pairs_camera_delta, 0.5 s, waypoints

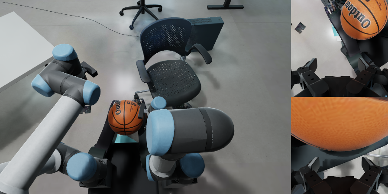R 9 163 1084, -21 46 86, 19 -85 49, 85. L -302 -7 841, -2 54 84, 77 55 -33, 85. Camera 1622, 0 -51 -86

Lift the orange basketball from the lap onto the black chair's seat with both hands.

R: position x=+0 y=+0 z=+0 rotation rx=+0.0 ry=+0.0 rz=+0.0 | L: position x=+34 y=+37 z=+172 rotation rx=+3.6 ry=+23.5 rz=+23.7
